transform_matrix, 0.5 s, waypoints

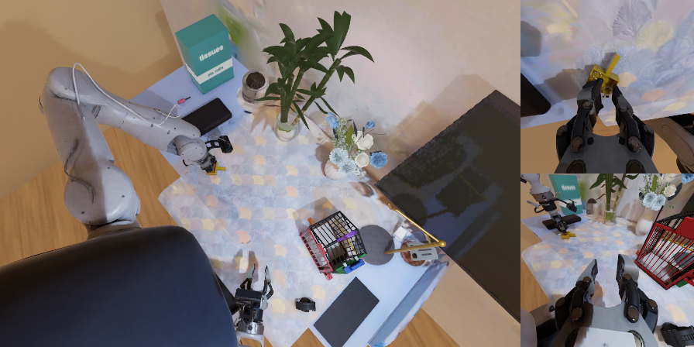R 237 3 173, 55 83 -9, 83 -55 5, 34. L 213 444 49, 14 0 -99, 1 -100 0, 14. Camera 230 -11 1020, 15 33 -93, 91 -41 0
right matrix: 0.010 0.832 0.554 0.237 0.107 -0.552 0.827 0.003 0.994 0.051 -0.095 0.173; gripper: 0.034
left matrix: 0.990 0.015 0.144 0.213 0.014 -1.000 0.003 0.444 0.144 -0.001 -0.990 0.049; gripper: 0.014

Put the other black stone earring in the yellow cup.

right matrix: 0.011 0.832 0.554 0.237 0.106 -0.552 0.827 0.003 0.994 0.050 -0.094 0.173
left matrix: 0.989 0.012 0.144 0.213 0.011 -1.000 0.007 0.445 0.144 -0.005 -0.990 0.035; gripper: 0.000
